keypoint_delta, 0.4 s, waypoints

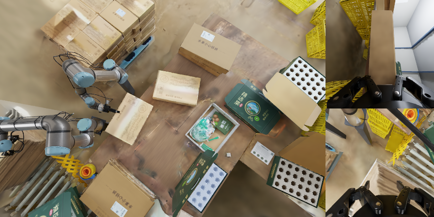R -1147 1076 -115, -12 99 -3, -9 -5 -99, 87. L -445 1343 181, 96 9 -25, 9 -100 -4, 67. Camera 1547, 0 99 16, 100 0 0

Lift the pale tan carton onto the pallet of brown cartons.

R500500500499500496500500504 L583308458477664510440570529
